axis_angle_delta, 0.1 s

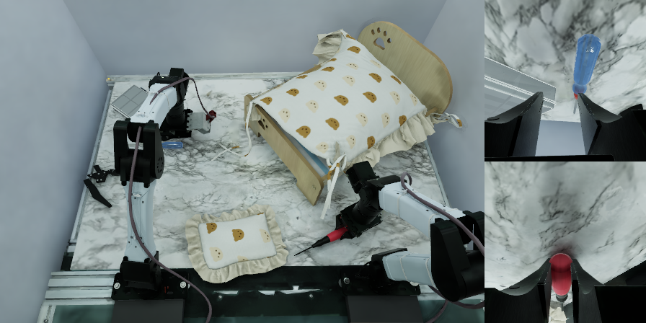R 140 -232 16, -1 2 -100, -90 -44 0, 21. L 479 304 49, 9 13 -99, -100 1 -9, 42. Camera -164 46 957, 50 1 -87, -1 -100 -2

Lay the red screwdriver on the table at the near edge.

right position: 0.0 0.0 0.0; gripper: 0.0
left position: -3.1 0.7 1.2; rotation: -0.08 1.00 -0.03 5.5; gripper: 4.2
